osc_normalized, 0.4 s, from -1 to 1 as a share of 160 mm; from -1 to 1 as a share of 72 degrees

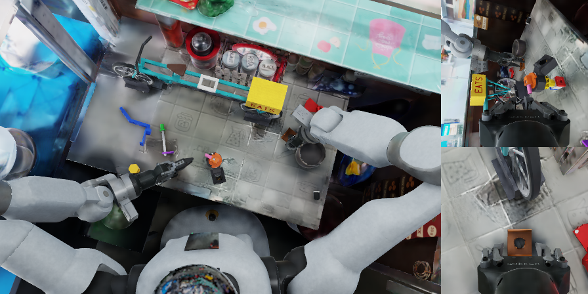R 386 -310 12, 11 11 -99, 72 -69 0, 62. L 304 40 157, 37 -86 -35, -26 27 -93, 17. Camera 160 -41 1182, 17 -1 -98, -6 -100 0

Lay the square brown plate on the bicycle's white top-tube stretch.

[0.004, -0.009, -0.001, 0.000, 0.000, -0.004, 0.33, 0.000, 0.000, 0.000, 0.000, 0.000, 0.000, 0.67]
